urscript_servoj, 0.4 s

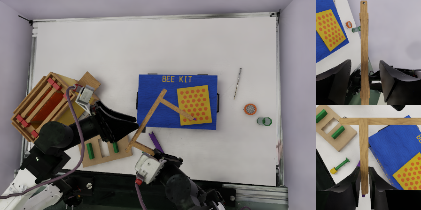R joints 36 57 69 -45 -20 -15, 208 -105 281, 45 73 -52, 86 -51 4, 13. L joints -37 85 76 -6 25 -58, 307 -43 329, 46 -85 -24, -27 -40 88, 49. Camera 327 -194 896, 5 13 -99, 4 -99 -13
servoj([0.6214, 1.0014, 1.2111, -0.7881, -0.3529, -0.2677]) # right
rq_move(223) # right
servoj([-0.6465, 1.4818, 1.3237, -0.1022, 0.4338, -1.0199]) # left
rq_move(131) # left

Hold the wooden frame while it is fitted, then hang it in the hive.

servoj([0.6214, 1.0014, 1.2076, -0.7881, -0.3495, -0.2677]) # right
rq_move(255) # right
servoj([-0.6763, 1.5142, 1.3244, -0.0695, 0.4054, -1.0288]) # left
rq_move(130) # left
